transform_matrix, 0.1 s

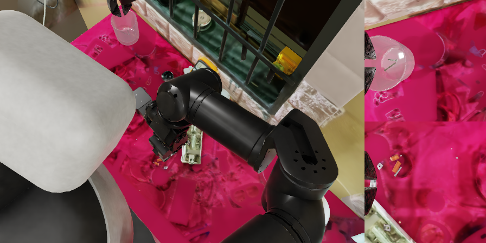R 250 11 61, 0 0 -100, 100 -5 0, 8. L 439 435 125, -1 -1 -100, -97 26 1, 9. Camera 119 -177 939, 24 25 -94, 73 -69 0
right matrix: 0.047 0.999 -0.003 0.250 0.999 -0.047 0.002 0.011 0.002 -0.003 -1.000 0.061; gripper: 0.008
left matrix: -0.261 -0.965 -0.007 0.439 -0.965 0.261 -0.006 0.435 0.008 0.005 -1.000 0.125; gripper: 0.009

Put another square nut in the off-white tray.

right matrix: 0.042 0.999 0.001 0.252 0.999 -0.042 0.000 0.010 0.000 0.001 -1.000 0.061; gripper: 0.000
left gripper: 0.008
